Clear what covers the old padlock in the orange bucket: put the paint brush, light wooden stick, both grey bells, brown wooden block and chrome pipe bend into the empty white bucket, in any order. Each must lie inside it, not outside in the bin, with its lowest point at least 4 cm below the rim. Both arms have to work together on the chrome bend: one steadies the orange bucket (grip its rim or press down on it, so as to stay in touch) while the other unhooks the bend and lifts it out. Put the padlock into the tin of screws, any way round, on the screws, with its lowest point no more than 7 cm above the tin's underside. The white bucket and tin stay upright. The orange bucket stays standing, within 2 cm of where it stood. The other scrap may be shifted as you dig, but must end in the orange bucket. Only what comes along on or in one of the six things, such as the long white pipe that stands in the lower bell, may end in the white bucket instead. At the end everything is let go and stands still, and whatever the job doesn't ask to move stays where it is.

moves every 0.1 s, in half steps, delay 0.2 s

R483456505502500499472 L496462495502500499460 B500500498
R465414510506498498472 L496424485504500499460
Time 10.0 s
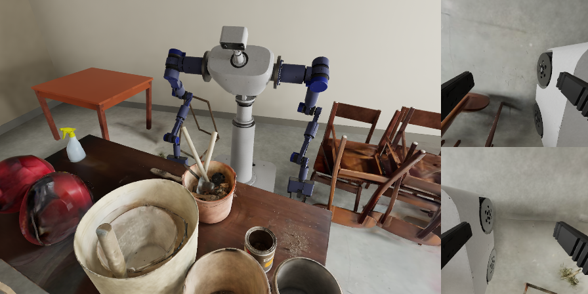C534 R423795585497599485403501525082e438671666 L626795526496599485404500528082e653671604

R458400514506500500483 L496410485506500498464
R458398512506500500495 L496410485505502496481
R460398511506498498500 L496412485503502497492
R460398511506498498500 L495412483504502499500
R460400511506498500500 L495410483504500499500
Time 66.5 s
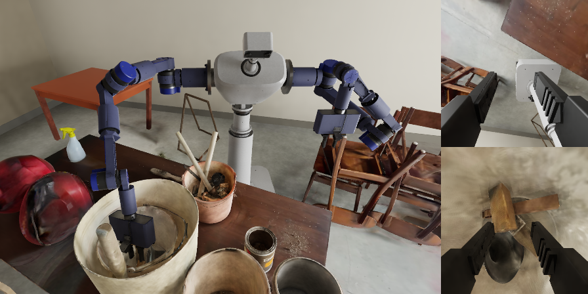C534 R433693365504594467407516534036e405575457 L613640457500600500400500497035e676626470

R507414518506506498500
R517410527512512498500
R525406531516514499500
R527406535516514497500
R535416541516516497486
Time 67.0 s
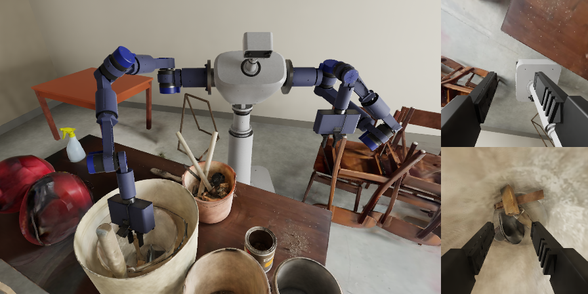C534 R434678369503596472409514539036e405565460 L613641457500600500400500497035e676626470

R539422547518516499486
R546430555520516499493
R552436560520518497500
R554438564518518497500
R556440566520516497500
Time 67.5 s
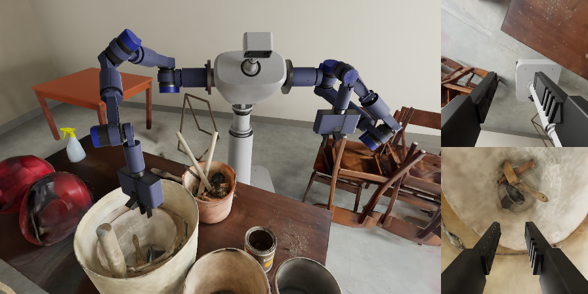C534 R444655383502600490418507556024e411552464 L613641457500600500400500497035e676626470

R556442566520516497500
R556444564520518497500
R556442566520518497500
R556442566520518497500
R533466537512510498500e500498502
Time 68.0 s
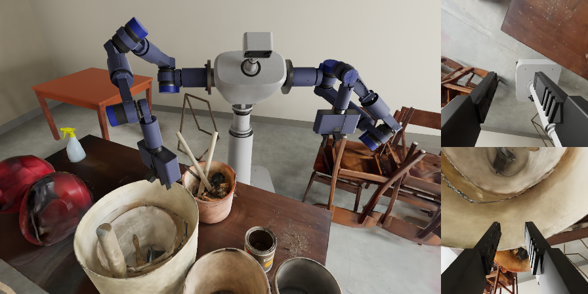C534 R457641399505600507427498569023e416545467 L613641457500600500400500497035e676626470

R510490508e490508498
hold
hold
hold
R516524510e506502496
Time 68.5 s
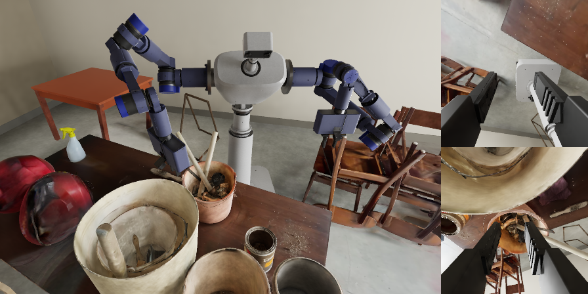C534 R465634407507599516433493574023e418544468 L613640457500600500400500497035e676626470

R557582536502504502500e520514485
R602642577508508500500e539532471
R624674622512508498500e551542463
R620670652514510496500e553546466
R596636651516510496500e545542471
R557582604512506498500e531530481
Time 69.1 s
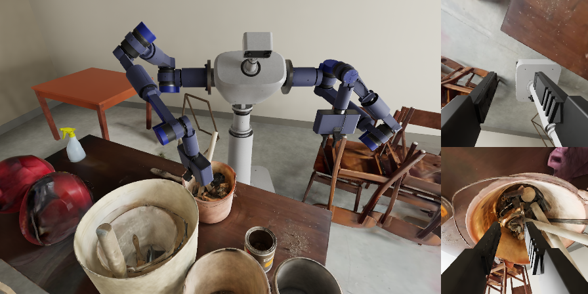C534 R486664426509598520439489578023e425549463 L613640457500600500400500497035e675626469

R523532543e512512492
R504506508
hold
hold
hold
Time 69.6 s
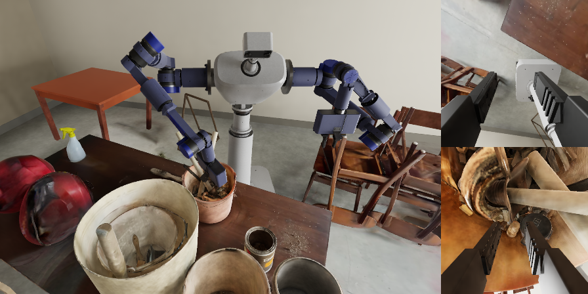C534 R496679444511596527441484579023e430555459 L613640457500600500400500497035e676626470

R502508500496500496500
R504516502492502492500
R504518504490502492500
R502518504490502492500
R502520502490502492500e474512497
R502520502492502492500e474512497
R504518504496500496500
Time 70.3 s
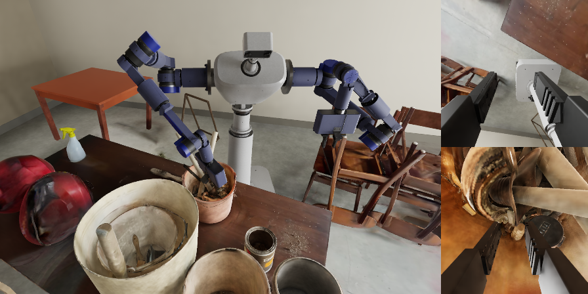C534 R497683444518596519442494581023e427555460 L613640457500600500400500497035e676626470

R504518504
R504520504
R504520504
R504520504
R504520504
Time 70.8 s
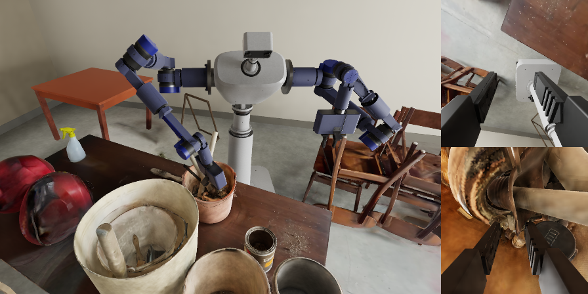C534 R498687445520596517442498582023e426557459 L613640457500600500400500497035e676626470

R502512502
hold
hold
hold
R500500500500500498477
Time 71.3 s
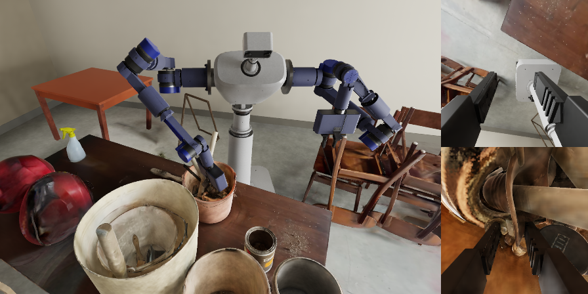C534 R499691446521596517442498582023e427560457 L613640457500600500400500497035e676626470

R500500500500500498477
R500500500500500500489
hold
hold
hold
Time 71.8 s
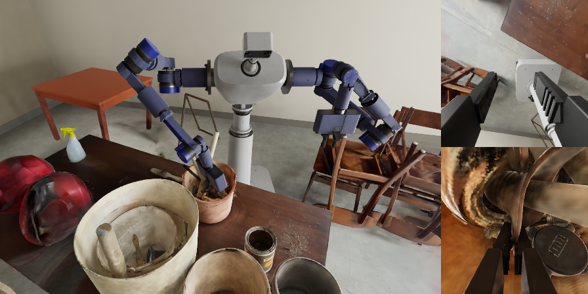C534 R499691445521596516442499582003e427560457 L613640457500600500400500497035e676626470

R504482506
R506464512
R506450514
R506442512
R502418506
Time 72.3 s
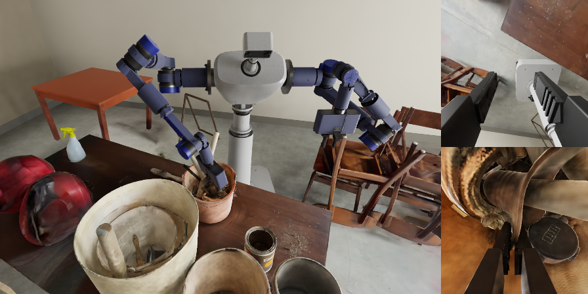C534 R499687447520596517442498582003e426556459 L613640457500600500400500497035e676626470

R498396502
R496390496
R494394492
R473410469498486504497e467484521
R454426446500470508497e474506503
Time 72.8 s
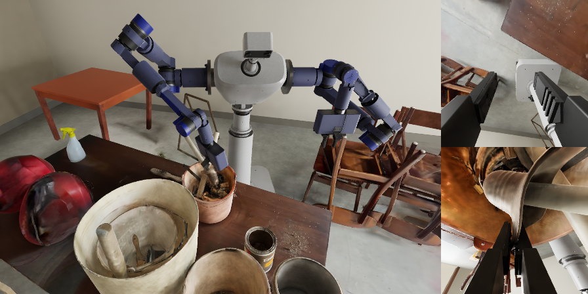C534 R499663449520596517442497582003e422544467 L613640457500600500400500497035e676626470

R444436432502466510497
R442438430502466510497
R440440430500466510497
R442440430500468512497
R442440430502468512497
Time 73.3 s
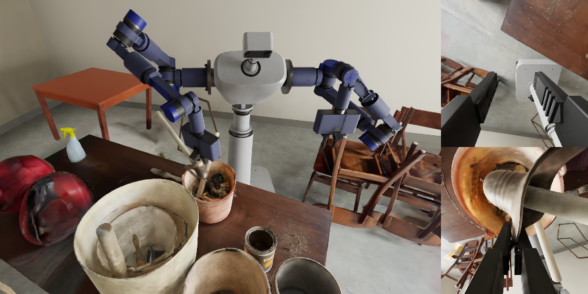C534 R486644434507597521422492563003e418542469 L613640457500600500400500497035e676626470

R440440432502466510497
R440440430502466510497
R440440430502466512497
R440440430500466512497
R442440430500468512497
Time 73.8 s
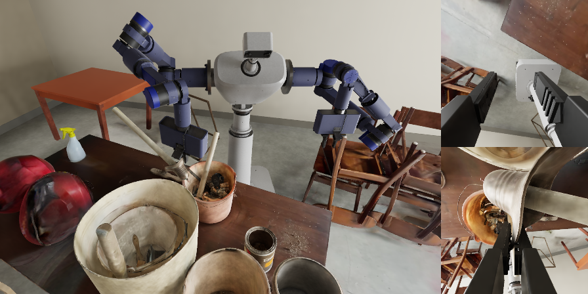C534 R470628415491597522408484534003e425544467 L613640457500600500400500497035e676626470

R442440432502468512497
R442440432502466512497
R467468461500482506497
R492494490
hold
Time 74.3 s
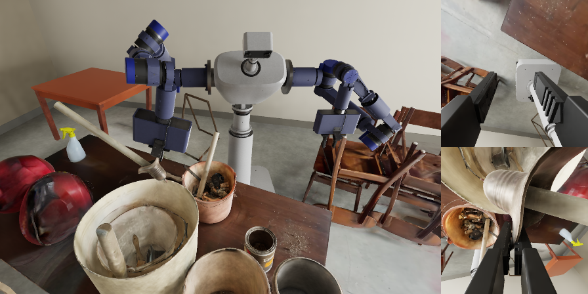C534 R455612398475595517404474505003e436548463 L613640457500600500400500497035e675626470

hold
hold
hold
hold
R494514492500496502497e500506496
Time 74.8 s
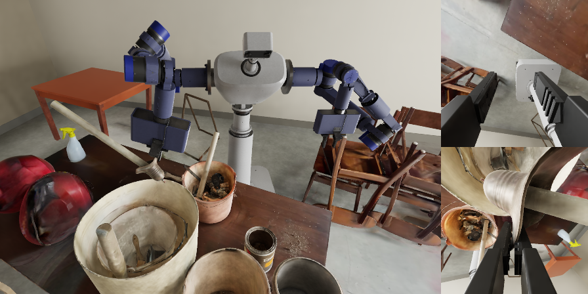C534 R455612397475595516404474505003e436549463 L613640457500600500400500497035e676626470

R473552473498486506497e492518490
R447600452498470512497e483532481
R428636440498458516497e477546475
R418656439499450518497e473554473
R418658449503446518497e473556475
R427644462505448516497e475552479
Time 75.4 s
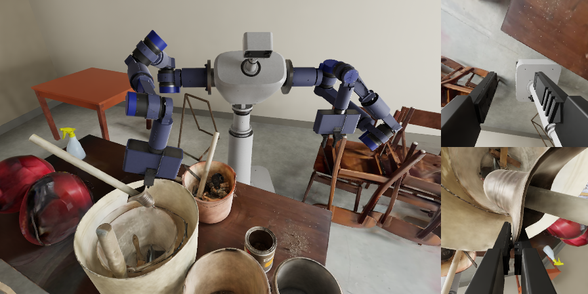C534 R443635386463593506408465481003e433556459 L613640457500600500400500497035e676626470

R445614476506456514497e480542485
R466572489506472508497e488528492
R486528496502490502497e496512496
R496504500
hold
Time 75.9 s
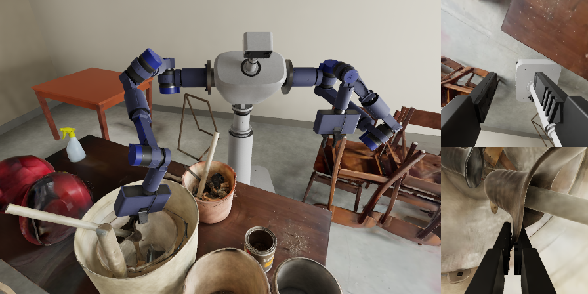C534 R430665379453588495426458447003e428567454 L613640457500600500400500497035e676626470

hold
hold
R500510498
R500520500
R500524500
R500524500
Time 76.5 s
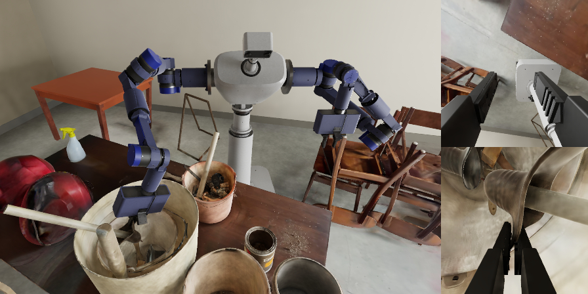C534 R429665378453588494426457448003e428567454 L613640457500600500400500497035e676626470

R500524500
R500524500
R500524500
R500522500
R500522500
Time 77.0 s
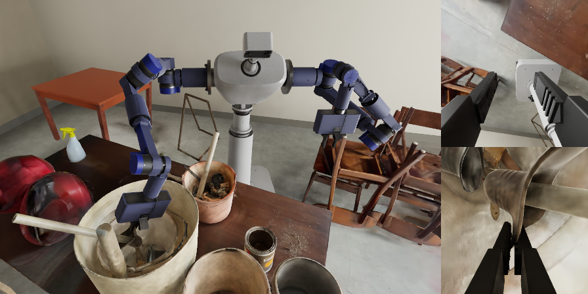C534 R429672379453588494426457448003e428571453 L613640457500600500400500497035e676626470

R500524500
R500524500
R500524500
R500524500
R500524500
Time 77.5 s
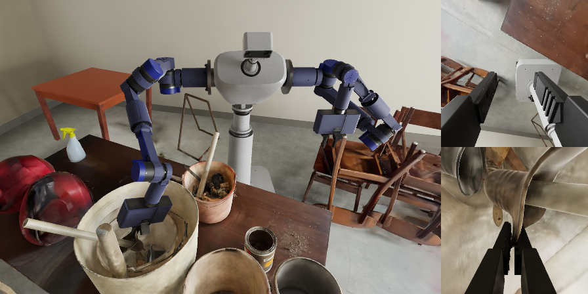C534 R429678379453588494426457448003e429574452 L613640457500600500400500497035e676626470

R500524500
R500524500
R500514500
hold
R500500500500500500518
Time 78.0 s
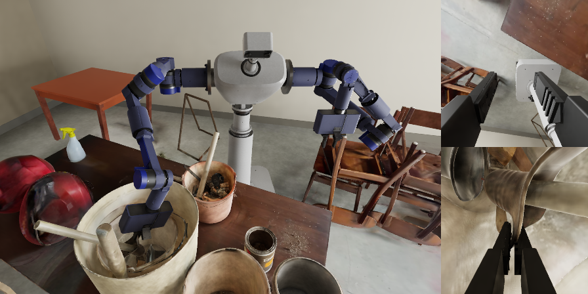C534 R429684379453588494426457448003e429578451 L613640457500600500400500497035e676626470

R500500500500500500518
R500498500500500500510
R500498500
hold
hold
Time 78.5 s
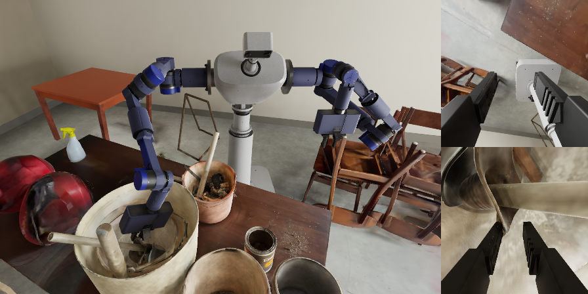C534 R429685379453588494426458447020e429578451 L613640457500600500400500497035e676626470

R510468500
R518436501
R524416499500492496500
R528408501502484492500
R532406507502482490500
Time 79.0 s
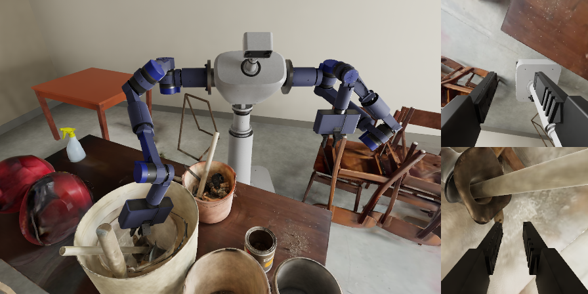C534 R431676378453588493427457447020e429573453 L613640457500600500400500497035e676626470

R534408511502482490500
R543418525502482490524
R551428540500482488524
R556434550500480488513
R560438554502480488500
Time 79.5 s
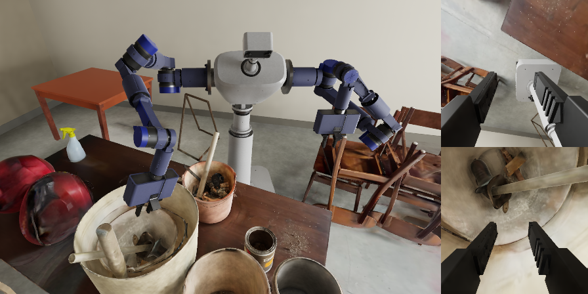C534 R439655382461592489433464435031e426557459 L613641457500600500400500497035e676626470

R562440556502480488500
R562442558502480488500
R562442558502480490500
R562442558502480490500
R562440558502480488500
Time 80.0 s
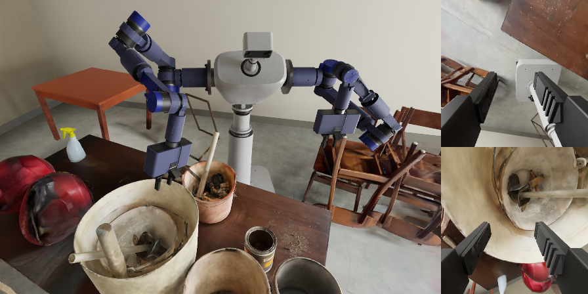C534 R457638398475596485443473422043e420541469 L613641457500600500400500497035e676626470

R562440558502480488500
R535466533500490494500
R510490508
hold
hold
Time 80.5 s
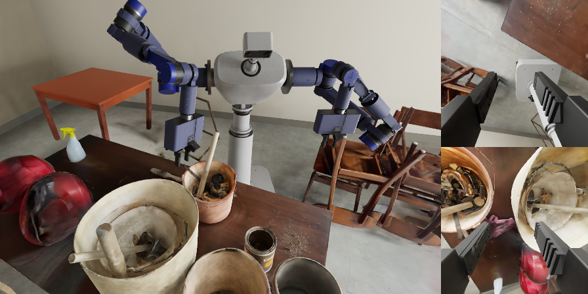C534 R470626410485598484453479414043e417534477 L613640457500600500400500497035e676626470

hold
L484504495502502502500e492502496
L439512482506506512500e468508487
L381524464509510522500e439516478
L332536450513512530500e413522473
L296546443513514534500e391526474
L276554442509514536500e377528480
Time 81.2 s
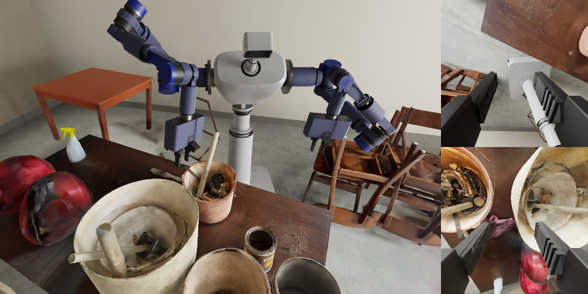C534 R470626410485598484453478414043e418534477 L596644452488599505401488502035e666628467

L270560444505512534500e370526488
L280564451499510530500e370524498
L301564459495510526500e378520506
L333558470493508520500e396516511
L375544480492506514500e420510511
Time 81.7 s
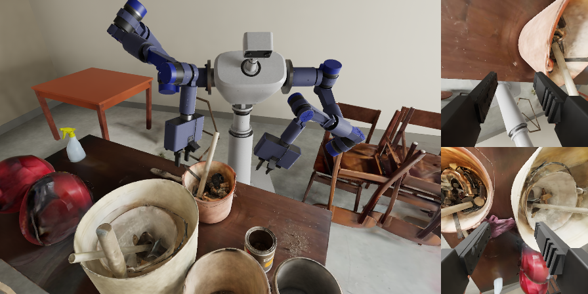C534 R470626410485598484453478414043e417534477 L544657438462592513409460511035e638633463

L426528492494504508500e452506508
L472510497e480502503
L494502500
hold
hold
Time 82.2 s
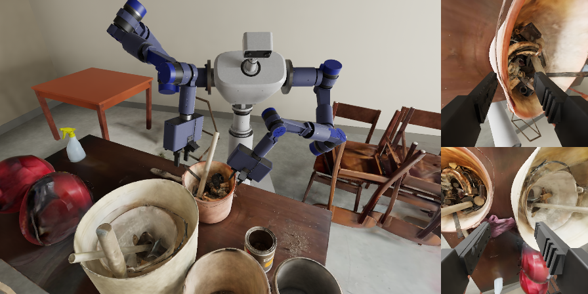C534 R470626410485598484453478414043e418534477 L516667433452587510415451518035e620636465

hold
R508526502e504506492
R530596511496496502500e521524473
R555672534496490502500e543544451
R572716570500484498500e558562440
R577716604504482492500e560568442
R567680618508482488500e551562454
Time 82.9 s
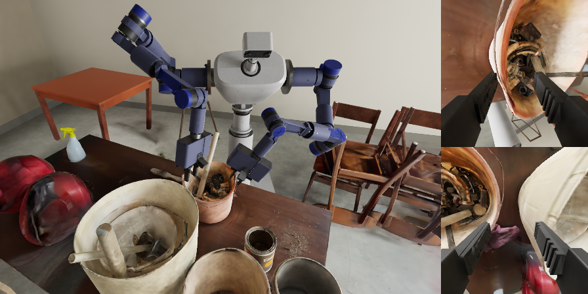C534 R478651415486597481456476414043e423540471 L515667433452587510415451518035e620636465

R541612589508488490500e533542471
R515544540504494496500e512518488
R504508508
hold
hold
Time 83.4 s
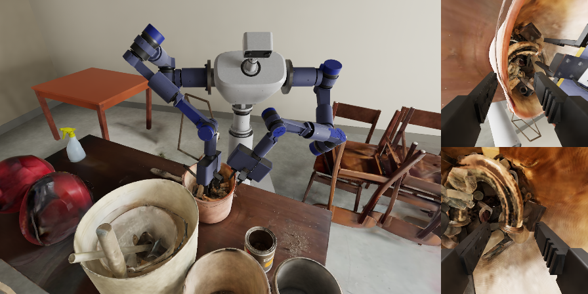C534 R489683435494599484464483408043e432551462 L516667433452587510415451518035e620636465

hold
R500508498 L500508500
R500518498500500498500 L502514498
R500522498500502496500 L502518498
R502520498 L500518498
R500512498 L502510498
R500510498500500498500 L500508498
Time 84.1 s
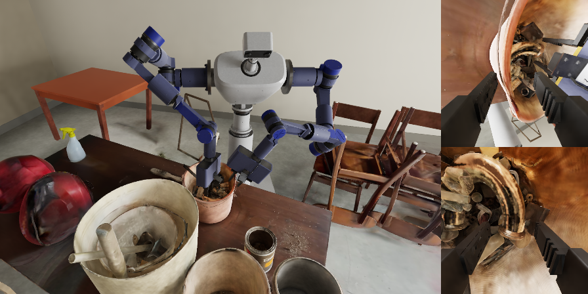C534 R490686435496599484463484409043e432553461 L516669433452587510415451518035e621637466

R500514498 L498512498
R500514498500500498500 L498512500
R500512500 L498510500
R500512500 L498508502
R500510498 L496508502
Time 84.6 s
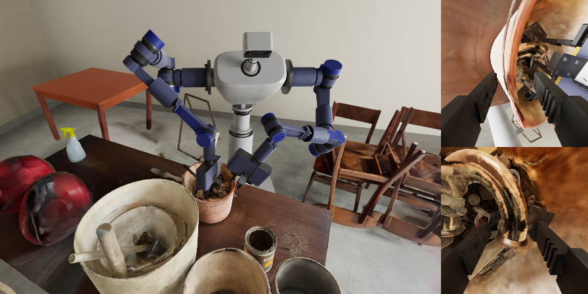C534 R490689434497599484463484409043e432555459 L516672432452587510415451518035e621638466

R502510498 L496508500
R500508498 L498506500
R500508498 L498506502
R500508498 L498506502
R500508500 L496506500
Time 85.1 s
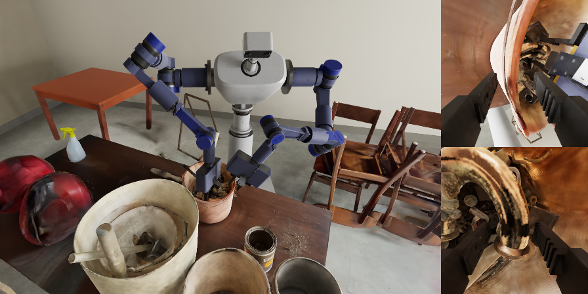C534 R490691434497599484462484409043e433557459 L515674432452587510415451518035e620639467

R500506500 L496504500
R500504498 L498504500
R500504498
R500504500 L498502500
R500504500 L498504502
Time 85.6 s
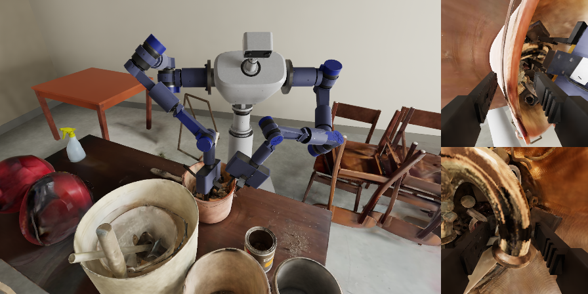C534 R490693434497599484462484409043e433558458 L514675432452587510415451518035e620640467

R498504498 L498504502
R500506498 L498504500
R500506500 L498504500
R500504500
R500504498 L498504500
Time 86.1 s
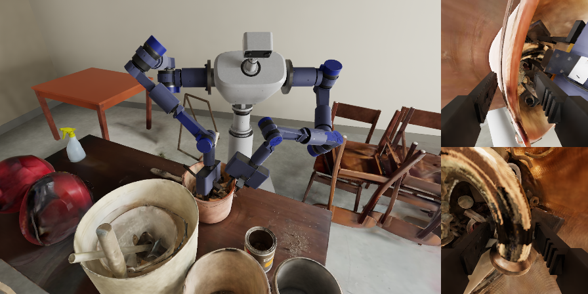C534 R490694433497599484462484409043e433559458 L514676433452587510415451518035e619640467

R500506498 L498504500
R500504500
R500502500
hold
R500500500500500498460 L500502500500500500465
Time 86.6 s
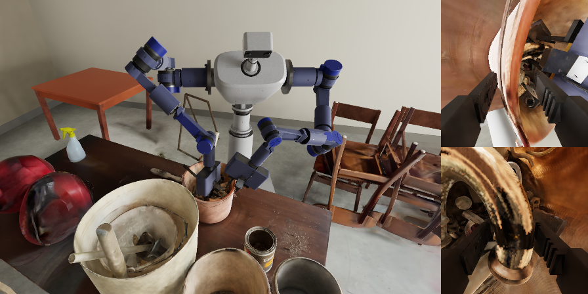C534 R490695433497599484462484409043e434559457 L513677433452587510415451518035e619640468

R500500500500500498460 L500502500500500500465
R498500500500500500469 L500500500500500500478
R500500500500498500473 L498500500500500500488
R500500500500498500473 L498500500500500500488
R500500500500498500473 L500500500500500500488
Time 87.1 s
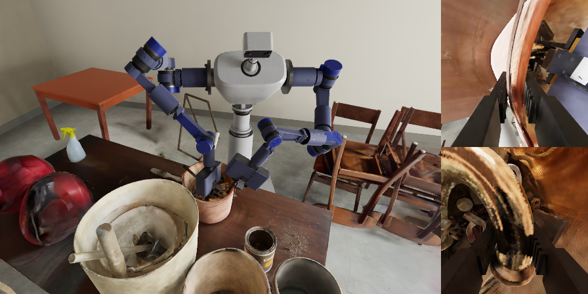C534 R490695433498599484461485409028e434559457 L514677432453588510414452517013e619640468

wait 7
R496492494494500504490
R494486488486500508490
R492482486482500511490
R490480486482502511490
R490480488482502509490
R490480486482504509490
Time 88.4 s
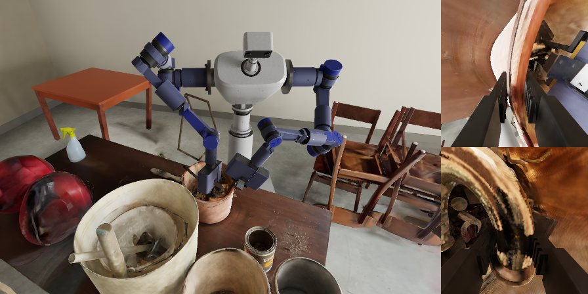C534 R490693432493597475465475410027e441555459 L514677432453588510414452517013e619640468

R492480486482504511490
R492480488480504511490
R492472488486502508490
R490466490494500504490
R488452492506504496490
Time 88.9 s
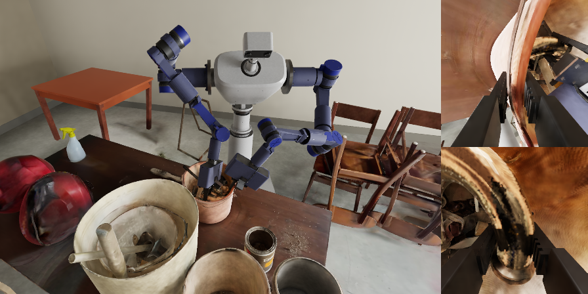C534 R488689429484591461466458416028e452549464 L514677432453587510414452516013e619640468

R488442494514504492490
R486418496516506491490
R486398500518506491490
R490390500512508490490
R494392498508508492490
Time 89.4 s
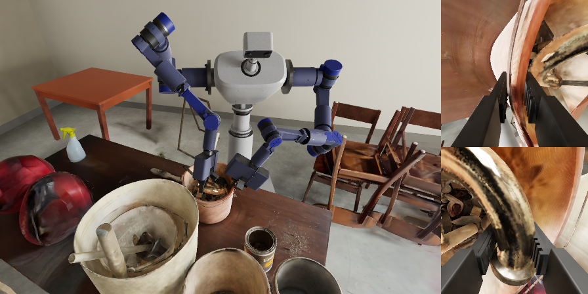C534 R484672427486594469469466411028e438541468 L514677432453587510414452516013e619640468

R481404481506498498490
R467416463502492502490
R454428446502488506490
R444436438504484506490
R440440434506484506490
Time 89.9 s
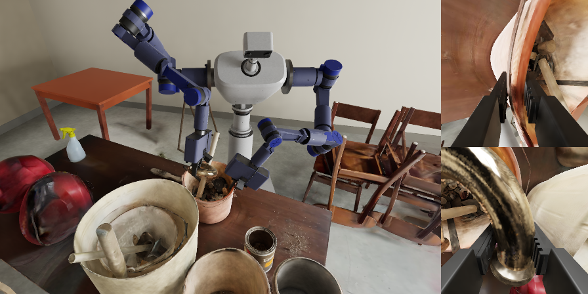C534 R478647421488596474474472408028e421534476 L514677432453587510414452516013e619640468

R440442434506484506490
R440442434504482506490
R440442434504482506490
R440442436506484506490
R440442436506484506490
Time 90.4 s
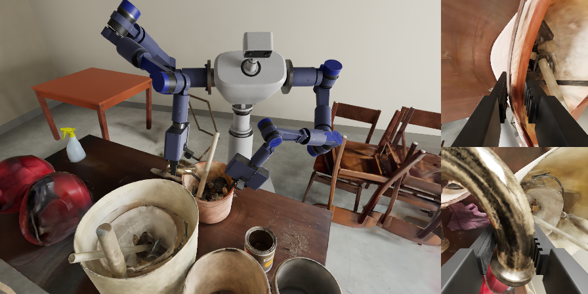C534 R464632405486596475495474403028e412535477 L514677432453587510414452516013e619640468

R440442434504482506490
R442442434504482506490
R467466463502492504490
R492492492
hold
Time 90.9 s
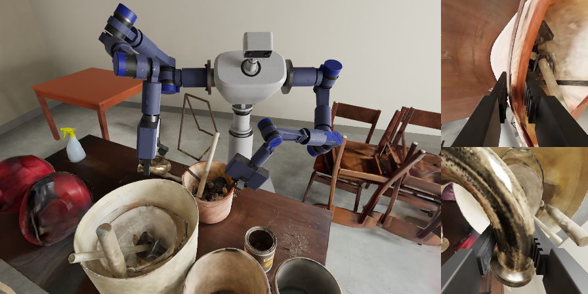C534 R448616387484596477518480404028e410539475 L514677432453587510414452516013e619640468

hold
hold
R496512492500510498490e506510490
R491548468502518502490e525532467
R482594443504528506490e550562440
R478634433504538510490e566590424
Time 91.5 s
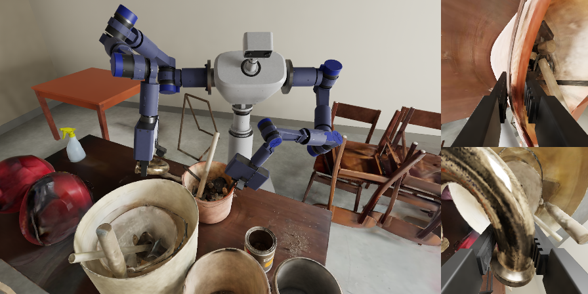C534 R447617385483596478514480403028e412542472 L514677432453588510414452517013e619640468

R478656437502542514490e577612422
R482662447502538514490e578622430
R487650464500534514490e574618446
R493622480498526512490e559598466
R498576492498514506490e537562483
